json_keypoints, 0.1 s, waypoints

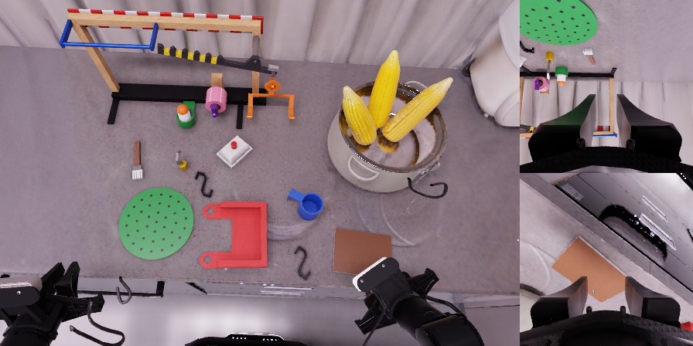R 204 -251 84, 39 3 -92, -56 80 -21, 43. L 207 323 174, 82 9 -57, -10 100 1, 19. Camera 139 0 772, 40 -1 -91, 3 -100 2
{"right": {"points": [157.5, -254.8, 194.9, 221.7, -276.5, 91.0, 186.6, -226.1, 77.7]}, "left": {"points": [108.6, 312.4, 242.0, 204.7, 342.1, 173.8, 208.5, 303.0, 173.4]}}

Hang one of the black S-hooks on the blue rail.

{"right": {"points": [170.4, -198.8, 178.8, 242.5, -230.6, 81.2, 220.6, -162.1, 69.8]}, "left": {"points": [109.5, 312.1, 243.1, 204.8, 342.3, 173.7, 208.7, 302.8, 173.4]}}
